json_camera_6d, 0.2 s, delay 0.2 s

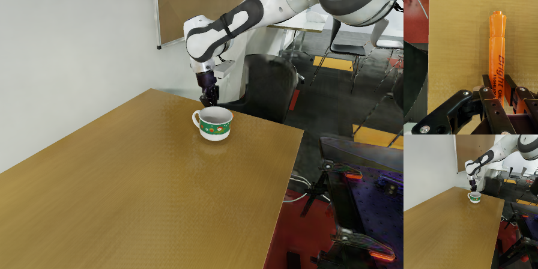R 51 -100 918, 23 86 46, -44 52 -73, 18. Camera 493, 2 -81 -59
{"arm": {"position": [0.051, -0.100, 0.918], "rotation": [0.864, 0.033, -0.502, -0.445, 0.516, -0.732], "gripper": 0.018}}

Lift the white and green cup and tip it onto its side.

{"arm": {"position": [0.043, -0.086, 0.922], "rotation": [0.866, 0.021, -0.500, -0.437, 0.521, -0.733], "gripper": 0.032}}
